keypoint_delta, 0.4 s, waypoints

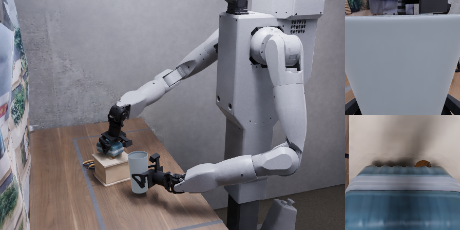R -300 793 1694, -24 95 18, -58 1 -81, 79. L -144 825 1514, -81 6 58, 58 3 81, 81. Base. Head 0 55. Camera 936, 0 34 94, 100 0 0

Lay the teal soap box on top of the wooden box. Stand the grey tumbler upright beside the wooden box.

R504496482476500467524500533 L502508517470485462522491526 B500500500
